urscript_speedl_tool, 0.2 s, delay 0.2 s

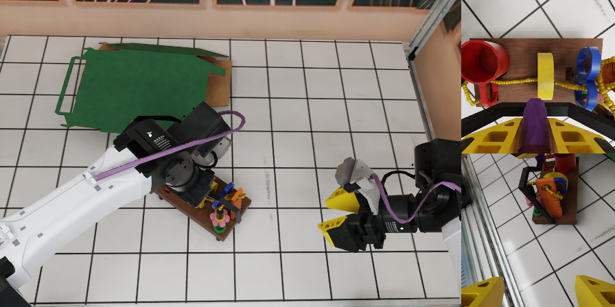R 195 632 197, -76 63 16, 41 29 87, 50. L -37 696 277, 15 96 22, 81 0 -58, 18. Camera 859, 4 90 44, 100 -5 0

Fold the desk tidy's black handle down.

speedl(in_tool([0.000, 0.000, 0.000, 0.00, 0.00, 0.00]), a=5) # right
rq_move(119) # right
speedl(in_tool([0.033, -0.002, 0.003, -0.02, -0.27, 0.00]), a=5) # left
rq_move(247) # left
